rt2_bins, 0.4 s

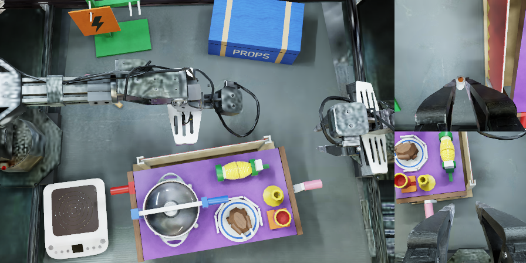R -40 -213 291, -2 57 -82, 100 6 2, 28. L 41 48 170, 4 -1 -100, -100 -3 -3, 11. Camera -163 12 949, 21 1 -98, -2 -100 -1

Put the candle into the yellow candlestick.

0 142 103 124 149 132 126 142 104 103 140 100 128 132 255
